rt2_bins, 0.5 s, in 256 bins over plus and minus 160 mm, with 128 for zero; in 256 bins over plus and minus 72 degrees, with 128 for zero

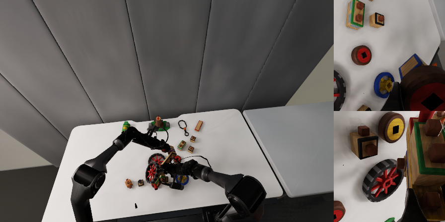R 247 -41 139, 29 61 -74, 4 77 64, 31. L 344 -56 213, -5 -75 -66, -42 -58 69, 51. Camera -75 -47 1007, 65 -4 -76, -9 -100 -3

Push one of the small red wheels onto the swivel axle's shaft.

0 126 135 134 129 126 132 255 126 120 119 128 129 127 227
